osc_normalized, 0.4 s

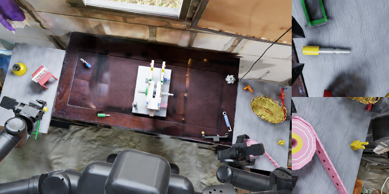R 239 -518 28, 25 -65 -72, -94 -35 0, 94. L 254 526 77, 17 15 -97, 96 -23 13, 43. Camera 148 -8 1376, 19 3 -98, 16 -99 0

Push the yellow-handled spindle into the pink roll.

[0.010, -0.024, -0.030, 0.000, 0.000, 0.000, -0.99, 0.000, 0.000, 0.000, 0.000, 0.000, 0.000, 0.09]
